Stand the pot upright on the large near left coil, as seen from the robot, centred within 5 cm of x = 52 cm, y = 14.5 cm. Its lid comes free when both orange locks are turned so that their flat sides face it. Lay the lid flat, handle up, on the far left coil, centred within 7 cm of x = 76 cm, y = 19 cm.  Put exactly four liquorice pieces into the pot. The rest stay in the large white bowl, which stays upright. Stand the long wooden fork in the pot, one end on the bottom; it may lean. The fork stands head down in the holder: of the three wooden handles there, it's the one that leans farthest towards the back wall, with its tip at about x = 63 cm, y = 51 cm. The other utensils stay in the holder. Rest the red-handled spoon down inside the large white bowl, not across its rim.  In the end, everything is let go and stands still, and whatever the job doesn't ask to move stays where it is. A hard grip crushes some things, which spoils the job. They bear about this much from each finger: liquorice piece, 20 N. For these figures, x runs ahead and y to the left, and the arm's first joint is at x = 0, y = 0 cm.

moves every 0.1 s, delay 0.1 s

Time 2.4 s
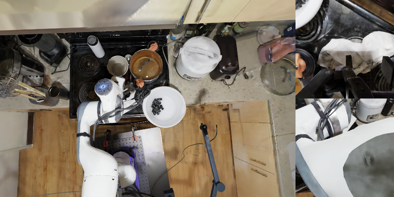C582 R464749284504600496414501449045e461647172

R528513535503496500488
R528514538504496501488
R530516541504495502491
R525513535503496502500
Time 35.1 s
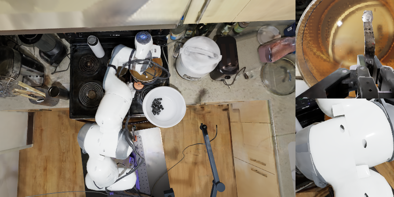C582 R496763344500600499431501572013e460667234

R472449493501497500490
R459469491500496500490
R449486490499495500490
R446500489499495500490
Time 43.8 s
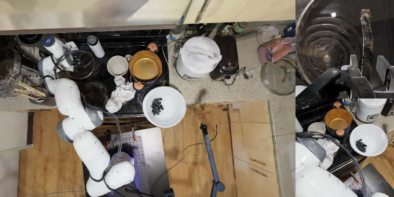C582 R371800357500600500402500521040e420705251

R502507496
R502506497
R501504498
R500502500
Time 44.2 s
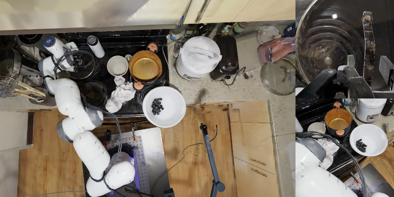C582 R371801356500600499402500521039e420705251

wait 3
R501484499
R501467498
R505445494500499500500
R510429489
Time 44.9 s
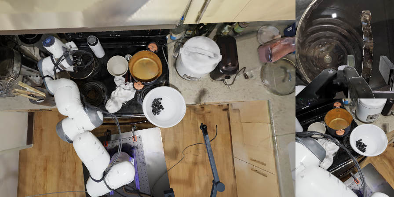C582 R371796357499600501402499521039e421701250

R529432481498494499500
R547441474498490499500
R557463471497488499500
R561480469497488499500
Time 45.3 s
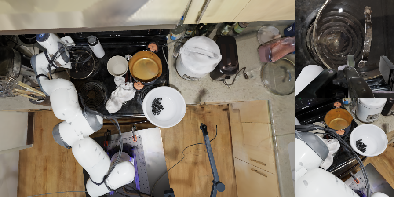C582 R379777355500600501401500514039e425689246

R557491471498488500500
R539497476499490500500
R535497477500490500500
R535496478500489501500
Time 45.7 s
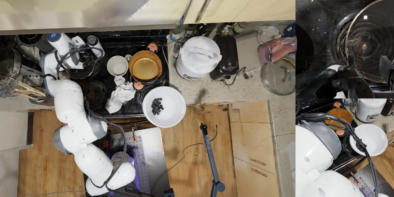C582 R395775350501600499400501505039e432678241

R540494479501488501500
R533493483501491501500
R534492482501491501500
R535492482501489501500
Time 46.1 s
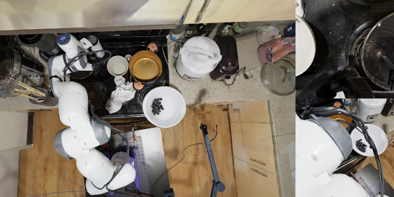C582 R406775347501600499400501497039e437672237

R539493481501488501500
R530494484501490501500
R532493484502490501500
R533493483502489501500
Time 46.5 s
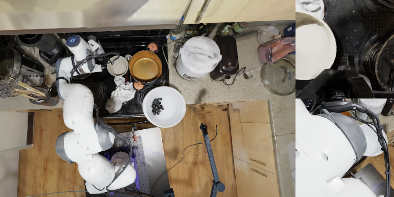C582 R418774343501600498401500488039e441667233

R538493482502488501500
R530493485501490501500
R531492485501490500500
R533492485502489501500
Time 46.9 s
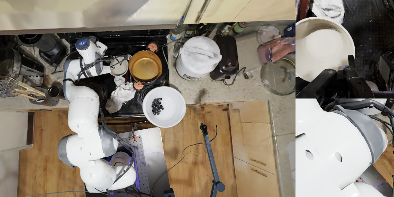C582 R429774339501600498402500479039e446664230

R538493485502488501500
R530493488502491501500
R532494488502491500500
R533494489502491500500
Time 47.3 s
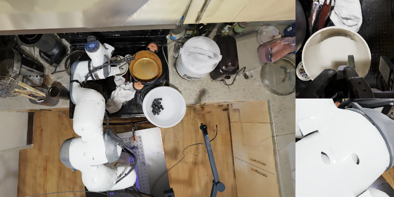C582 R440773336500600498404500470039e449661227

R538495488502490500500
R530495491502492501500
R533496493502494501500
R533497495502495501500
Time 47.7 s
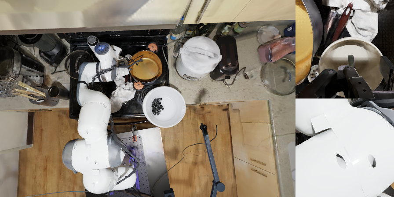C582 R452773333501600498407500464039e452660225

R533498497502496501500
R529499498502496501500
R523499499502497501500
R517499500503497501500
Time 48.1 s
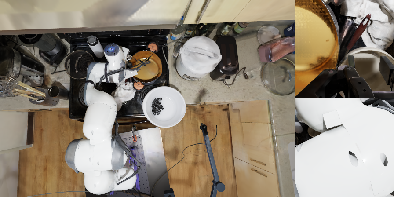C582 R463774332501600497408500462039e455659224

R513498501503498501500
R510498501502498502500
R508498501502498502500
R506498502502498502500
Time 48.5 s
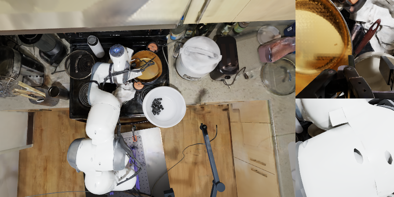C582 R467774332501600498408500461039e456659224

R506498502
R506498503
R505498503
R502498503
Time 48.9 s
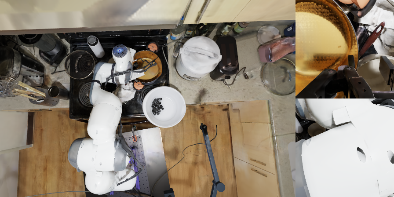C582 R470774331501600498408500461039e457659224

R499498504
R497498504
R497498504
R497498504
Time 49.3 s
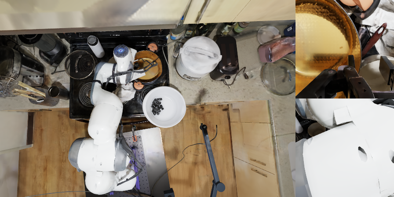C582 R471774332501600498408500461039e457659224

R497499503
R498499502
R498499500
hold
